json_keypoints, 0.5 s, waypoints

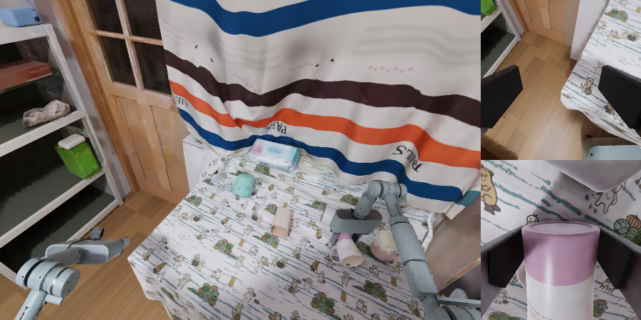R 603 -443 33, 2 0 -100, -3 -100 0, 70. L 544 396 147, 66 -1 -75, -2 -100 -1, 88. Base. Camera 121 -1 851, 77 -4 -64, -3 -100 3
{"right": {"points": [601.2, -442.8, 152.7, 604.4, -398.0, 32.6, 601.8, -488.3, 32.9]}, "left": {"points": [463.9, 397.1, 236.9, 542.7, 342.3, 146.9, 544.6, 450.2, 147.6]}, "base": [0.0, 0.0, 0.000]}

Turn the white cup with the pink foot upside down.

{"right": {"points": [602.4, -437.0, 179.0, 604.5, -394.4, 58.5, 602.3, -482.0, 59.4]}, "left": {"points": [464.7, 396.6, 237.6, 542.7, 342.1, 146.8, 544.7, 449.9, 147.8]}}
